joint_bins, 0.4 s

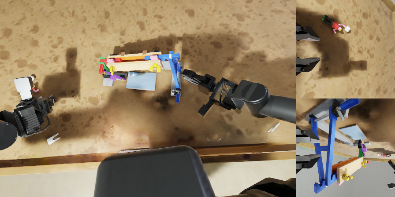R joints 86 -108 -43 -110 27 3 -27, 459 -208 148, 67 70 -25, 6 28 96, 29. L joints -20 87 -44 -120 104 24 45, 430 413 114, 60 16 -79, 11 -99 -12, 42. Camera 146 -2 848, 30 -4 -95, -11 -99 0

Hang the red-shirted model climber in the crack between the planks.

128 128 128 128 128 128 128 71 107 106 135 155 116 192 136 100
